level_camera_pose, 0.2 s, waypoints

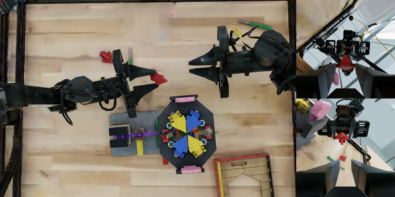R 94 714 119, -98 16 -6, -16 -65 74, 19. L -11 721 89, 98 0 21, -17 -62 77, 37. Camera 870, -3 100 5, 100 3 0
R524679280402516494484435574019 L497680272598500521483438577037

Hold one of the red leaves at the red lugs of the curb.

R524679280402517494484435574020 L502669266598501518485451586000
